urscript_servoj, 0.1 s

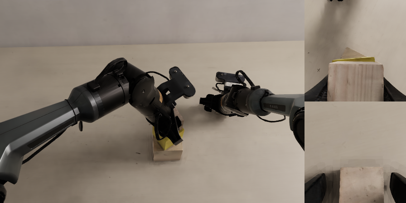R joints 18 114 -57 -52 17 74, 419 -241 20, 48 -11 -87, -22 -98 1, 78. L joints -51 105 -84 -10 51 22, 279 -45 173, 18 -36 -92, -89 -45 1, 49. Camera -8 0 684, 56 -1 -83, -1 -100 0
servoj([0.3077, 1.9880, -0.9986, -0.9008, 0.3005, 1.2937]) # right
rq_move(56) # right
servoj([-0.8825, 1.8391, -1.4697, -0.1796, 0.8984, 0.3827]) # left
rq_move(129) # left

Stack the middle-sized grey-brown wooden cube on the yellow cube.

rq_move(158) # right
rq_move(35) # left
